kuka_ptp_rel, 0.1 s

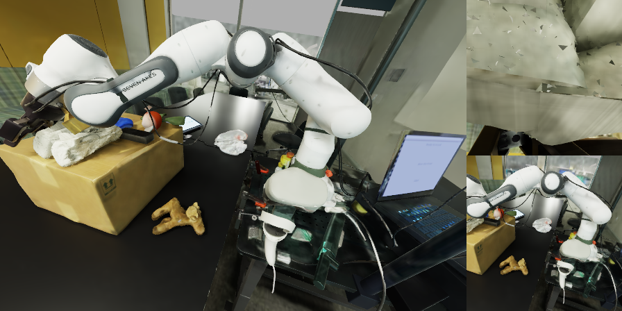R joints 8 60 21 -64 -25 164 7, 848 348 308, 60 31 -74, -44 90 2, 77. Camera 199 564 576, 16 -84 -52, -95 -27 15

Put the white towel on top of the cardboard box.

PTP_REL {A1 -1.03, A2 -3.29, A3 0.36, A4 -3.33, A5 0.35, A6 -0.67, A7 0.93}
GRIP(76.8)
